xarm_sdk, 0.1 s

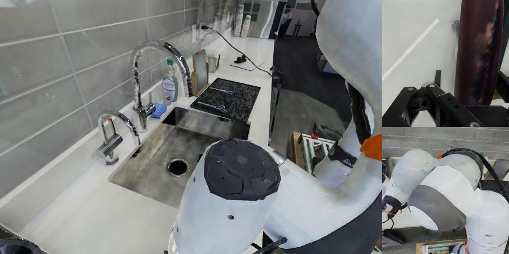R 374 480 223, 13 11 -99, 69 71 17, 70. Camera 337 568 688, 26 -75 -60, -93 -37 5
arm.set_servo_cartesian([373.9, 480.2, 222.7, 170.4, 0.7, 135.6])
arm.set_gripper_position(676)

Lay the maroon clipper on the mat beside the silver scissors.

arm.set_servo_cartesian([382.8, 485.2, 215.8, 169.2, 1.0, 136.1])
arm.set_gripper_position(671)
